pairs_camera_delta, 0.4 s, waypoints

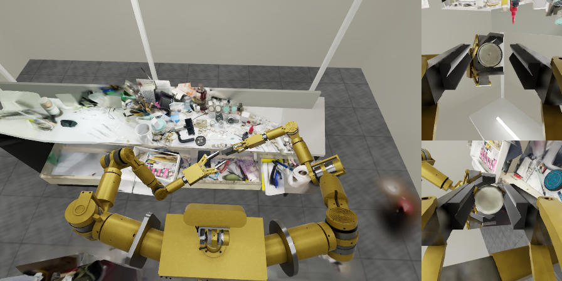R 80 70 1275, -89 37 26, 36 22 91, 35. L 56 95 1274, 83 -48 27, -55 -73 40, 49. Camera 1414, 0 -53 -85

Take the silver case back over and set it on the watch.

R: position x=+18 y=-16 z=+22 rotation rx=+10.2 ry=+15.1 rz=-8.0 grip=-35 | L: position x=-48 y=+28 z=-12 rotation rx=-0.6 ry=+0.0 rz=+0.0 grip=+1
